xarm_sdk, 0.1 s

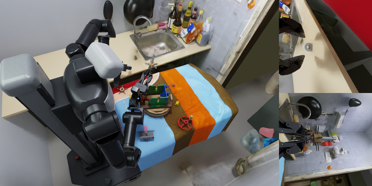R 408 143 271, 74 61 27, 64 -77 -3, 11. L 336 441 55, 45 54 -71, -77 64 0, 55. Camera 32 -555 1146, 23 53 -82, 92 -40 0
right.set_servo_cartesian([408.1, 142.6, 271.2, -7.0, -74.0, -133.4])
right.set_gripper_position(101)
left.set_servo_cartesian([336.4, 441.2, 54.6, 179.8, 44.6, -129.7])
left.set_gripper_position(507)

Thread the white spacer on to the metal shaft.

right.set_servo_cartesian([408.3, 142.4, 271.2, -7.0, -74.0, -133.4])
right.set_gripper_position(0)
left.set_servo_cartesian([345.7, 456.5, 39.2, 179.9, 44.7, -129.2])
left.set_gripper_position(512)
